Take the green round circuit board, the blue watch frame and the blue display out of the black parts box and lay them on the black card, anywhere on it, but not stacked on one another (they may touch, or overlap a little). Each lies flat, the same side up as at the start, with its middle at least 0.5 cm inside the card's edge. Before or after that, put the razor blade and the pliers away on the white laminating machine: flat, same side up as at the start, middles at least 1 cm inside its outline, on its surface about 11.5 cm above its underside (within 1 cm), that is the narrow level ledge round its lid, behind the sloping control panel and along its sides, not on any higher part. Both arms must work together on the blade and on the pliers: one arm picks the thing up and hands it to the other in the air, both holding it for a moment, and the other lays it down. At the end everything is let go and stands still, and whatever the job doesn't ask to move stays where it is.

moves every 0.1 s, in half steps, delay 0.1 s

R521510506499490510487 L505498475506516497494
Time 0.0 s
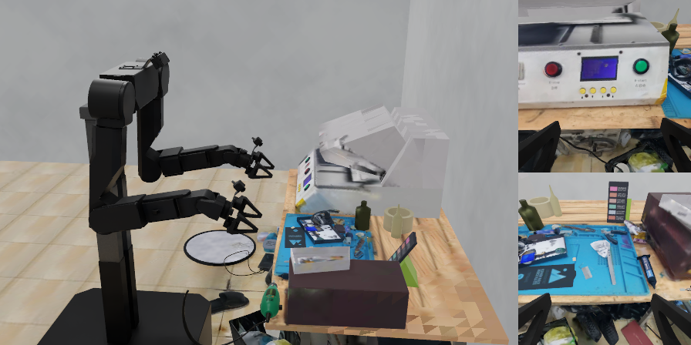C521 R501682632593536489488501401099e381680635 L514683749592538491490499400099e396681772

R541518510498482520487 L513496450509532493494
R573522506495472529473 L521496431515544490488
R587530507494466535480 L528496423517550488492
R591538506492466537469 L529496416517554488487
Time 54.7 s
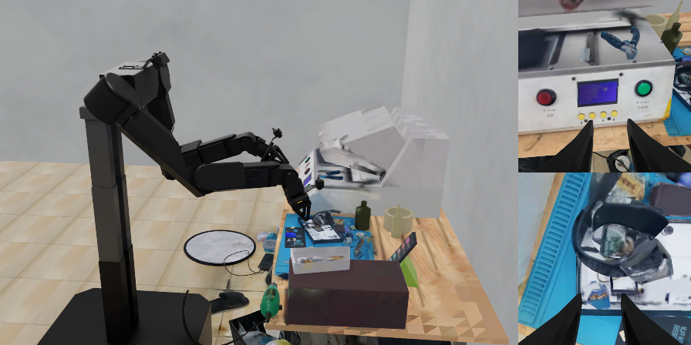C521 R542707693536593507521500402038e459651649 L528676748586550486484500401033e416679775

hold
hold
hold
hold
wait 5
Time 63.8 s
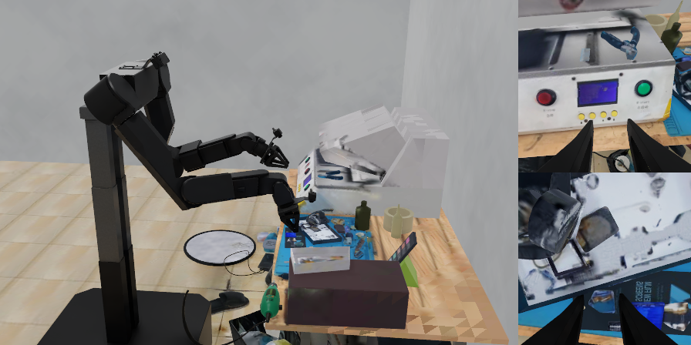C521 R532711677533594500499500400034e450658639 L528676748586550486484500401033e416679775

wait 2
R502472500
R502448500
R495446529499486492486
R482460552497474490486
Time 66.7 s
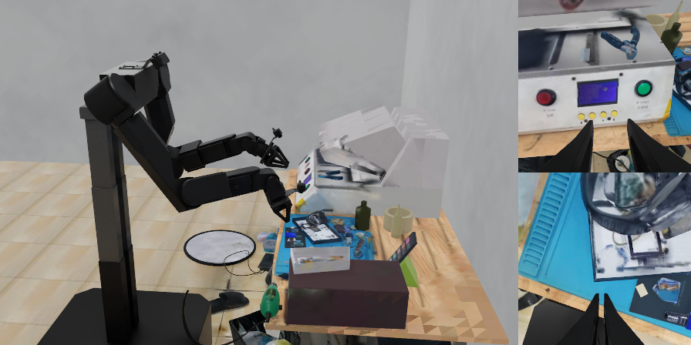C521 R526710693536593508521500402004e448660641 L528676748586550486484500401033e416679775

hold
hold
R509500489
R518500480
R518498480
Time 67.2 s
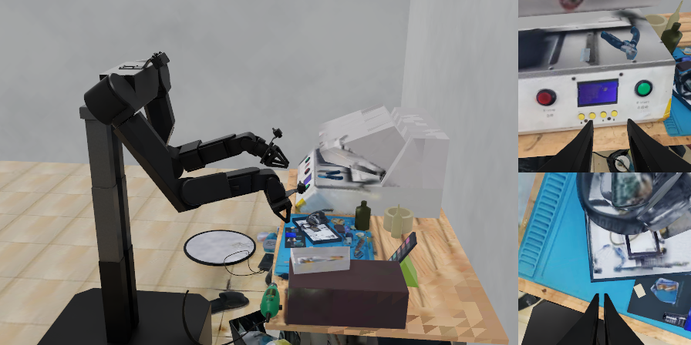C521 R526711692536593508521500402004e448660640 L528676748586550486484500401033e416679775

R524492483
R525490491
R521490492
R518490500
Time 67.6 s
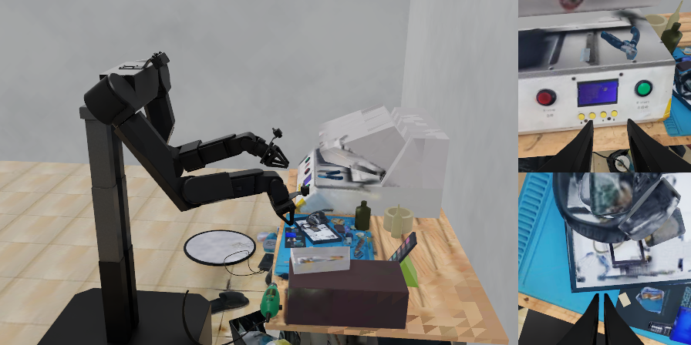C521 R529711689536593507521499402004e450658639 L528676748586550486484500401033e416679775

R519492506
R519492508
R520488514
R520490520
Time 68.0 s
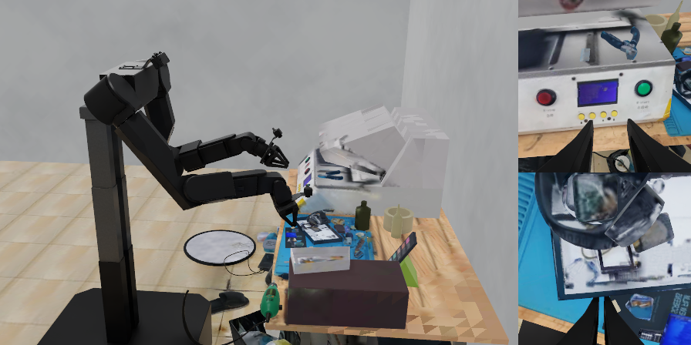C521 R531711687536593506520498402004e451657639 L528676748586550486484500401033e416679775

R517488524
R511488523
R507488523
R507488523
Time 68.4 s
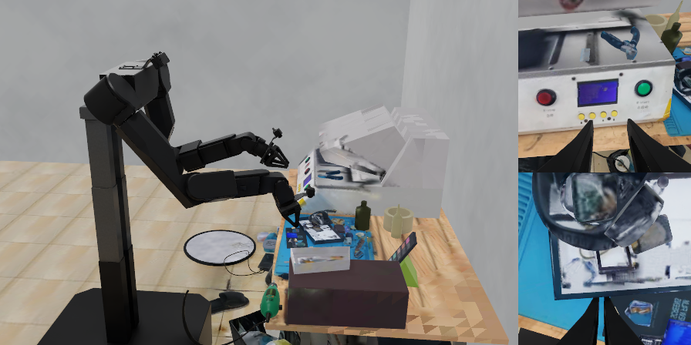C521 R533712686536593505520498402004e453656640 L528676748586550486484500401033e416679775

R507488523
R505488524
R504488520
R503492510
R502496504
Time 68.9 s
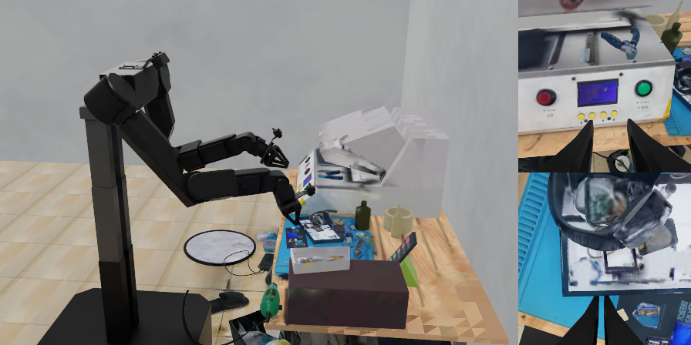C521 R534711689536593507520499402004e453656641 L528676748586550486484500401033e416679775

R502496504
R502496502
hold
hold
hold
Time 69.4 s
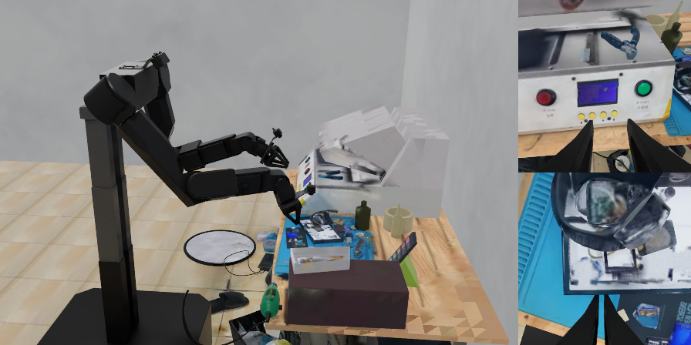C521 R534710689536593507520500402004e454656641 L528676748586550486484500401033e416679775

R490478501
R482456500
R475438473500506484511
R468440431499516472511
R451458403500520468522
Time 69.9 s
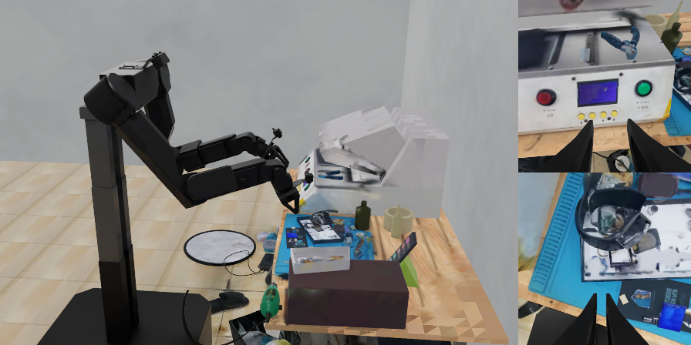C521 R533699689543590507517500401011e451657638 L528676748586550486484500401033e416679775

R447460401502522466517
R457458422503518470518
R467462437501514476510
R480482462499506488505
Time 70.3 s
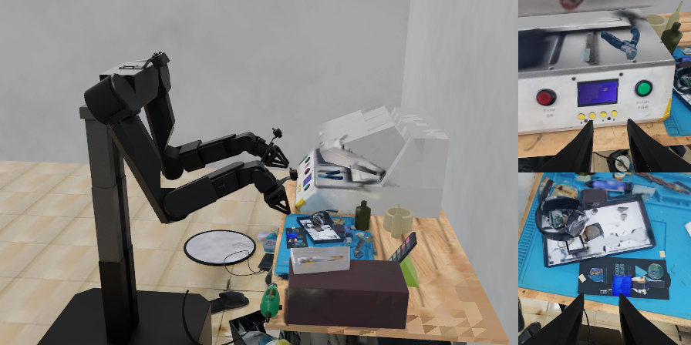C521 R525691673561579502502501400036e438664626 L528676748586550486484500401033e416679775

R485502477
R490510485
R490510485
R490510485
R490510485
R492510485
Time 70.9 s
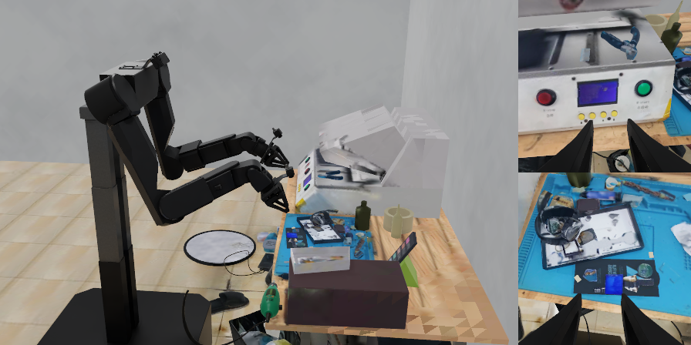C521 R524688670564577501500501400038e435665624 L528676748586550486484500401033e416679775

R495506490
R498502496
hold
hold
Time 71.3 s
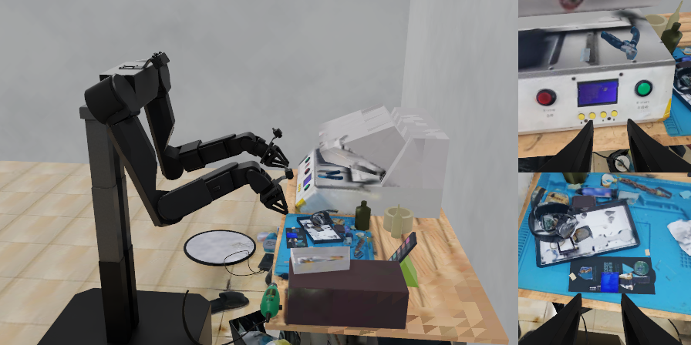C521 R524689669564577500500500400038e434665623 L528676748586550486484500401033e416679775

hold
hold
hold
hold
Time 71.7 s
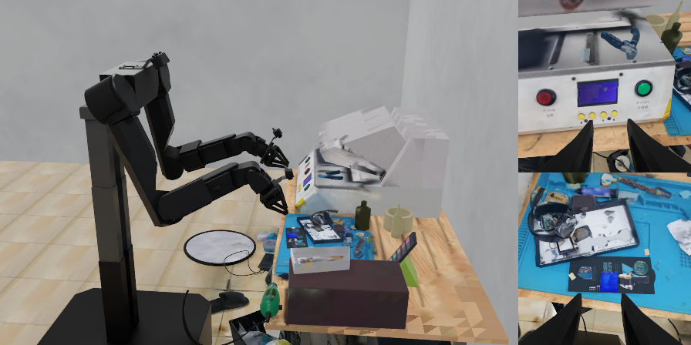C521 R524689669564577500500500400038e434665623 L528676748586550486484500401033e416679775

hold
hold
hold
hold
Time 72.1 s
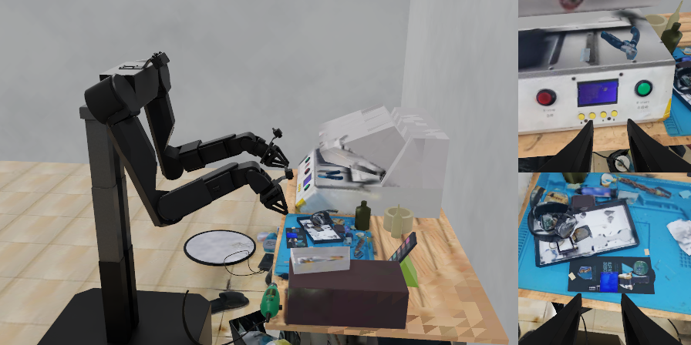C521 R523689669564577500500500400038e434665623 L528676748586550486484500401033e416679775

hold
hold
hold
hold
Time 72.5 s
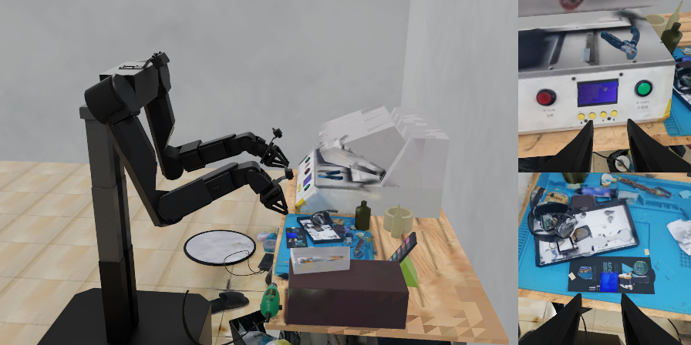C521 R523689669564577500500500400038e434665623 L528676748586550486484500401033e416679775

done
